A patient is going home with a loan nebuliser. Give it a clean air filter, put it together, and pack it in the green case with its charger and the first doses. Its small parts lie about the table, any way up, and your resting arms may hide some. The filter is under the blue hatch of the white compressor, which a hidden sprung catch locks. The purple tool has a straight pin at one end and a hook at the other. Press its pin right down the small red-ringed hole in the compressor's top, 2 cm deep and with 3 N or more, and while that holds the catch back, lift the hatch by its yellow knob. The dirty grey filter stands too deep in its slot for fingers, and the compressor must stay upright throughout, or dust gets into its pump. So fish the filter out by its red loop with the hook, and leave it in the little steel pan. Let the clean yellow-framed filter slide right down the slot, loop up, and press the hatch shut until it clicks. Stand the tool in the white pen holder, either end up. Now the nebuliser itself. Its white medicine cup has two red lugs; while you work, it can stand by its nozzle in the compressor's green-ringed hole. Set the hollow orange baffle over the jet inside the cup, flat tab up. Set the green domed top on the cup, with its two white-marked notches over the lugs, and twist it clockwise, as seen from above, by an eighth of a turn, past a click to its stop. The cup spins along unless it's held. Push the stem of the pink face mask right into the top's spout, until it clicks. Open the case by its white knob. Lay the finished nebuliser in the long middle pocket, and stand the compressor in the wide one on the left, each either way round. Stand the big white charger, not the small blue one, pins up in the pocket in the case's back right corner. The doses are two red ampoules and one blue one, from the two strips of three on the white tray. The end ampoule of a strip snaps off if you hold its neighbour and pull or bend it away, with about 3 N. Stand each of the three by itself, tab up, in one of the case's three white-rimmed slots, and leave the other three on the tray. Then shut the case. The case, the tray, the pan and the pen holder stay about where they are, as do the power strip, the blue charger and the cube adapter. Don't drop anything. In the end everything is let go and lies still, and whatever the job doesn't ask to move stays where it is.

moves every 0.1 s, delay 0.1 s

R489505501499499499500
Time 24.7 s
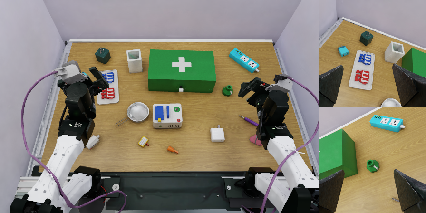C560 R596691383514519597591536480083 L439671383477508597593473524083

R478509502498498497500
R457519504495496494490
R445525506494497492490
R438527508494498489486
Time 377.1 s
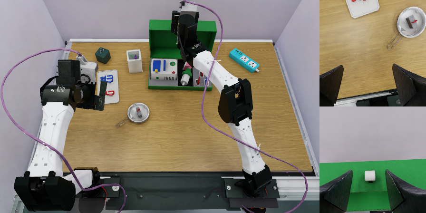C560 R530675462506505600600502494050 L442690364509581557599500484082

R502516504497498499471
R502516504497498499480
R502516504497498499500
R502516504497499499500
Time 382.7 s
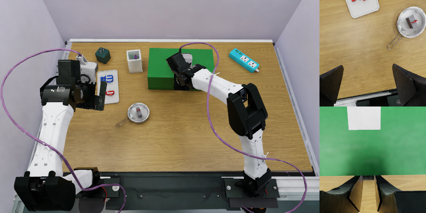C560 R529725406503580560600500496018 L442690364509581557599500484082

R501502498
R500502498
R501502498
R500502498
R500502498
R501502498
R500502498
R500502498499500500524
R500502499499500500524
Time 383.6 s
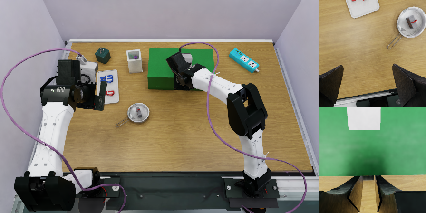C560 R529725406503580559600500496019 L442690364509581557599500484082

R500501499499500500523
R496491510506498501500
R494482516510498502500
R494481518510498503500
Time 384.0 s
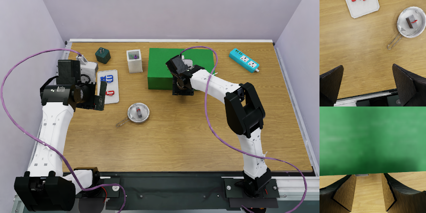C560 R531731401505586551600497494041 L442690364509581557599500484082

R494481517510498503500
R495474509509498502512
R496467500508499501512
R498455487506500501515
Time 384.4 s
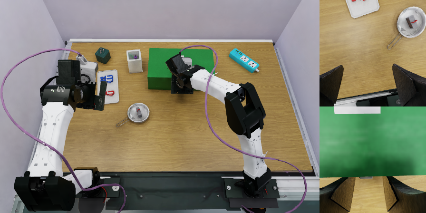C560 R529727403503583555600499496052 L442690364509581557599500484082

R500448476504500500507
R503440468501500499515
R506435465499501498510
R507438468498503498521
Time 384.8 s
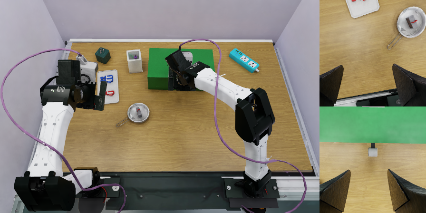C560 R527711396500581558600501500068 L442690364509581557599500484082

R506438473499504499514
R508451478499504499510
R509464481498504498500
R509480487498504498500
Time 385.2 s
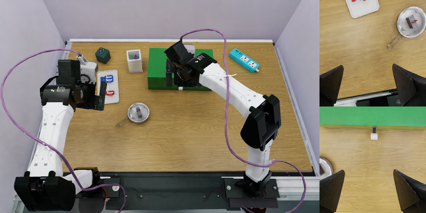C560 R527695390499581559600501500082 L442690364509581557599500484082

R507489492499503498500
R506493495500503499500
R504493498
R503492498
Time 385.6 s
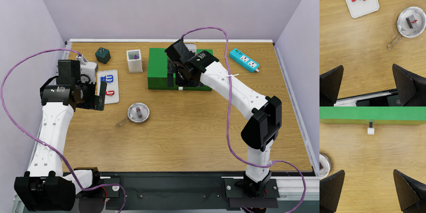C560 R528694389501582557600500499082 L442690364509581557599500484082

R503492499
R502492499
R501493500
R500495501
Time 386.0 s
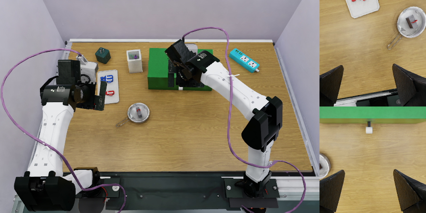C560 R529693388503582557600499497082 L442690364509581557599500484082

R499496501
R499498501
hold
hold
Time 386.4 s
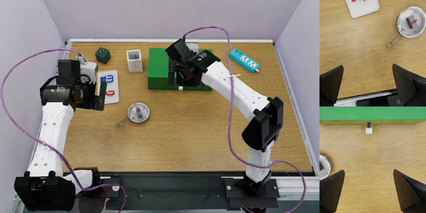C560 R529692388502581558600500496082 L442690364509581557599500484082

hold
hold
hold
hold
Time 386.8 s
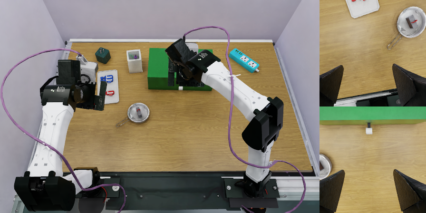C560 R529692388502581558600500496082 L442690364509581557599500484082

hold
hold
hold
hold
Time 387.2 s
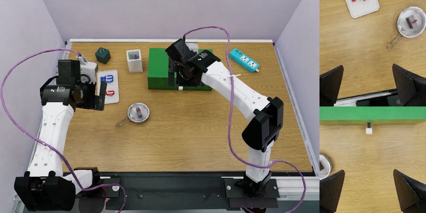C560 R529692388502581558600500496082 L442690364509581557599500484082

hold
hold
hold
hold
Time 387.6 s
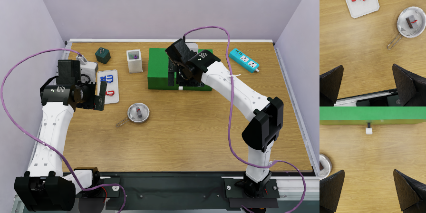C560 R529692388502581558600500496082 L442690364509581557599500484082

done
